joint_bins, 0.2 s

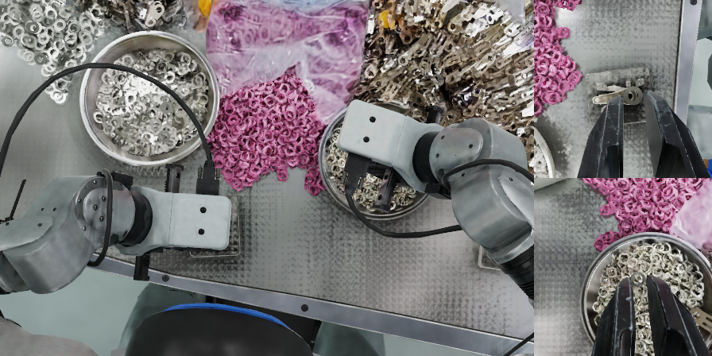R joints -43 -58 36 -22 25 54 56, 257 -95 66, 8 52 -85, 98 -19 -2, 9. L joints -31 59 -27 -59 -27 76 -50, 162 58 63, 3 -56 -83, -100 -5 0, 12. Camera 90 -15 954, 15 2 -99, 13 -99 0

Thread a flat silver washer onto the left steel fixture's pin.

128 128 128 128 128 128 128 0 126 136 122 132 113 118 143 0
